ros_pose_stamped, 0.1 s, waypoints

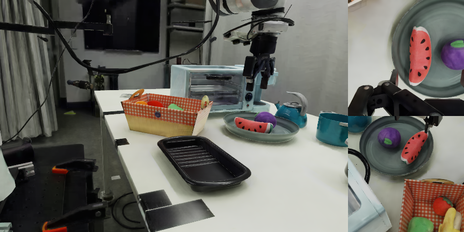R 719 97 155, -1 0 -100, 94 34 -1, 88. Camera 190 -469 271, 38 88 -28, 92 -39 4
pose: {position: {x: 0.7191, y: 0.0967, z: 0.1551}, orientation: {x: -0.573, y: -0.819, z: 0.003, w: 0.004}}
gripper: {position: 0.0875}

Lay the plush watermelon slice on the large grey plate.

finished: true
